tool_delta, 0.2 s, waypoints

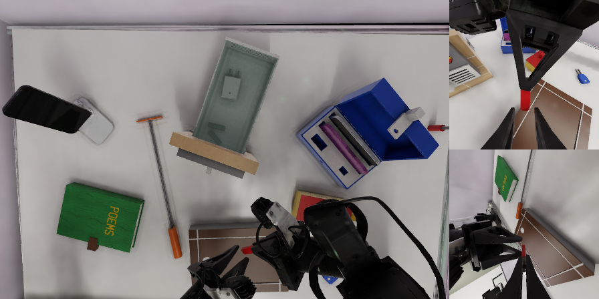R 57 447 -235, -72 64 -26, 55 76 35, 6. L 18 465 -261, 67 57 48, 60 -3 -80, 29. Camera 599, -2 100 -8, 100 2 0

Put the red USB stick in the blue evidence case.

R503522453488500494494 L501499466500500500501
